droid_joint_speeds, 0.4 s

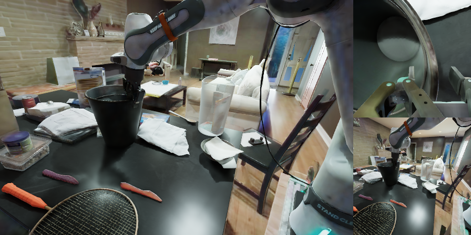R joints -2 27 7 -93 -8 133 -70, 734 38 257, 22 -4 -97, -96 18 -23, 51. Camera 159 505 522, 52 -74 -41, -80 -59 6

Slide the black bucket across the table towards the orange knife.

[0.01, 0.00, -0.01, 0.00, 0.00, -0.01, -0.01, 0.47]
